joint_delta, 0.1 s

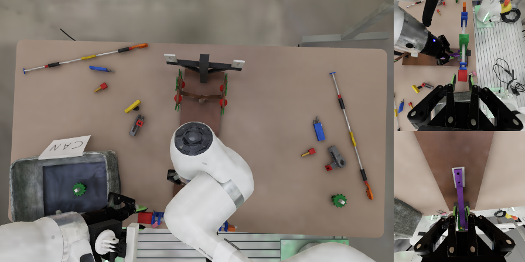R joints 18 15 30 -113 12 111 51, 317 21 76, -40 4 -92, -10 -99 0, 29. L joints -47 -46 15 -153 -17 121 71, 267 143 229, -7 -49 -87, -99 12 2, 39. Camera 455 -8 852, 2 2 -100, -1 -100 -2

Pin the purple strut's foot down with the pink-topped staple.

R494493500520500472500501 L509488503518509467497500
